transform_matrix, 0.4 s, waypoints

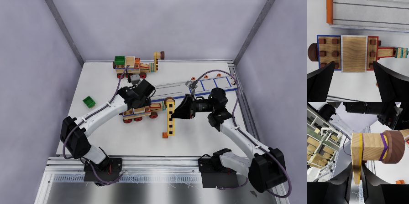R 169 -59 279, -3 100 0, 72 2 -70, 16. L 289 118 180, 63 13 -77, 22 -98 2, 79. Camera -173 15 960, 51 2 -86, 1 -100 -2
right matrix: 0.697 0.716 -0.031 0.169 0.022 0.022 1.000 -0.059 0.716 -0.698 -0.001 0.279; gripper: 0.016
left matrix: 0.744 0.220 0.630 0.289 0.181 -0.975 0.127 0.118 0.643 0.020 -0.766 0.180; gripper: 0.079

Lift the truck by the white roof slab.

right gripper: 0.000
left matrix: 0.747 0.219 0.627 0.297 0.178 -0.976 0.129 0.119 0.640 0.016 -0.768 0.152
